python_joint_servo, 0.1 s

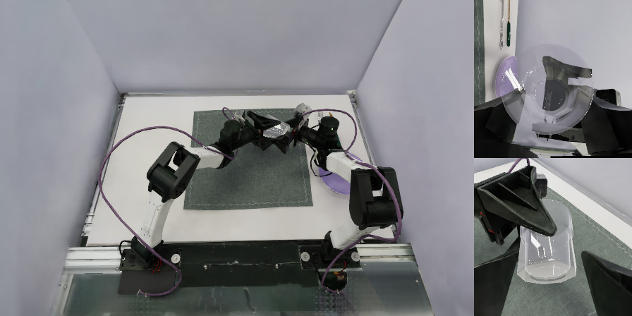R joints 4 94 48 31 -48 -12, 419 -154 174, 59 79 -16, 80 -60 -1, 91. L joints -38 128 78 46 21 -99, 421 -136 170, 51 -86 -6, 19 4 98, 76. Camera -161 15 957, 51 -1 -86, -1 -100 0
right.servo_j([0.073, 1.634, 0.842, 0.547, -0.839, -0.208])
right.gripper.move(0.091)
left.servo_j([-0.660, 2.234, 1.356, 0.805, 0.370, -1.736])
left.gripper.move(0.076)

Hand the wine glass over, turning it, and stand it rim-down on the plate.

right.gripper.move(0.083)
left.gripper.move(0.069)
